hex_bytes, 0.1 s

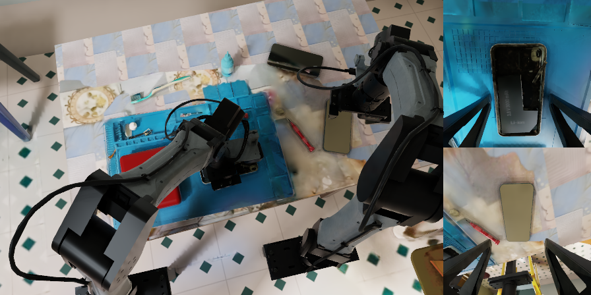R 308 714 307, -1 100 -2, 99 0 -17, 86. L 11 782 207, 23 97 5, 24 -1 -97, 91. Camera 798, 0 95 31, 100 0 0

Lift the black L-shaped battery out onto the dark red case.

8048088028008008001F080080080080080080014F
